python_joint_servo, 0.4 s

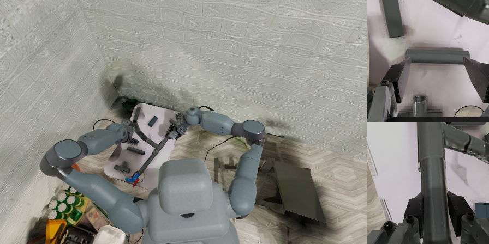R joints 20 63 -70 80 10 14 -47, 510 80 83, 0 59 -81, 52 69 50, 26. L joints -73 -48 137 -104 -127 33 -6, 482 303 108, 22 -7 -97, -37 -93 -2, 63. Camera -124 7 1359, 50 -3 -86, -10 -99 -2
right.servo_j([0.346, 1.094, -1.221, 1.398, 0.180, 0.245, -0.819])
right.gripper.move(0.026)
left.servo_j([-1.282, -0.839, 2.392, -1.818, -2.210, 0.577, -0.099])
left.gripper.move(0.063)

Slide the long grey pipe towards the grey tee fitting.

right.servo_j([0.341, 1.095, -1.227, 1.394, 0.180, 0.241, -0.824])
right.gripper.move(0.000)
left.servo_j([-1.223, -0.896, 2.466, -1.511, -2.258, 0.683, 0.170])
left.gripper.move(0.059)
